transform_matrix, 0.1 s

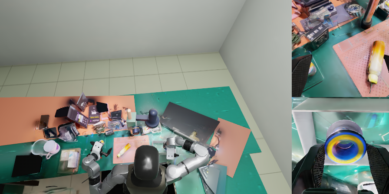R 202 -144 84, 8 -1 -100, -4 100 -1, 43. L 163 275 166, 75 -33 -58, -38 -93 4, 82. Camera -91 17 1199, 53 2 -85, 7 -100 2
right matrix: -0.996 -0.039 0.082 0.202 -0.039 0.999 -0.005 -0.144 -0.082 -0.009 -0.997 0.084; gripper: 0.043
left matrix: 0.549 -0.377 0.746 0.163 -0.191 -0.925 -0.327 0.275 0.814 0.037 -0.580 0.166; gripper: 0.082

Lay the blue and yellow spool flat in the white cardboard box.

right matrix: -0.995 -0.046 0.083 0.202 -0.046 0.999 -0.003 -0.148 -0.083 -0.007 -0.997 0.085; gripper: 0.032
left matrix: 0.549 -0.377 0.746 0.163 -0.192 -0.925 -0.327 0.275 0.814 0.036 -0.580 0.166
